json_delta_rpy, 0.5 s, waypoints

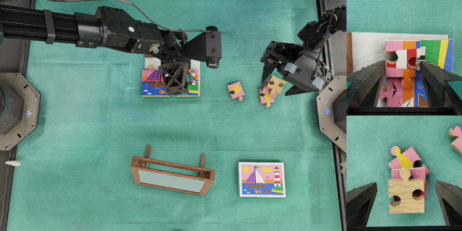R 66 -250 45, -37 21 -91, 50 87 0, 62. L 102 -26 29, -1 -39 -92, -100 -2 1, 35. Camera -133 8 664, 19 1 -98, 1 -100 0

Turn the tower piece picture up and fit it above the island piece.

{"right": {"position": {"x": 0.0, "y": 0.1, "z": 0.1}, "rotation": {"roll": 0.0, "pitch": 0.1, "yaw": 0.0}, "grip": 0.97}, "left": {"position": {"x": -2.1, "y": -7.1, "z": -0.5}, "rotation": {"roll": 0.1, "pitch": 0.0, "yaw": -1.3}, "grip": 0.36}}
